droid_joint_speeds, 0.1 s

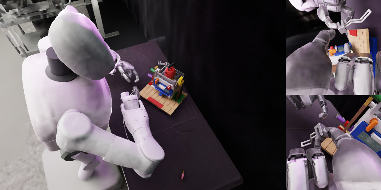R joints 74 -36 -15 111 62 -38 11, 345 90 107, 39 92 -5, 34 -10 94, 15, tips -46 -82 193, -45 -105 193, -27 -77 96, -7 -80 91, 11 -88 81. L joints 93 -68 -44 104 -27 -8 25, 350 159 121, -12 -96 -26, 82 5 -57, 36, tips -50 73 194, -50 119 195, -27 77 97, -6 80 92, 12 87 83. Camera 120 -559 1063, 22 52 -83, 92 -40 -1

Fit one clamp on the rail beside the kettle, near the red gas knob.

[-0.08, 0.03, 0.05, 0.00, 0.08, 0.00, 0.09, 1.00, 0.000, 0.000, 0.000, 0.000, 0.000, 0.000, 0.000, 0.000, 0.000, 0.000, 0.000, 0.000, 0.000, 0.000, 0.000, -0.02, 0.00, 0.03, 0.00, 0.00, 0.00, -0.01, 0.63, 0.000, 0.000, 0.000, 0.000, 0.000, 0.000, 0.000, 0.000, 0.000, 0.000, 0.000, 0.000, 0.000, 0.000, 0.000]
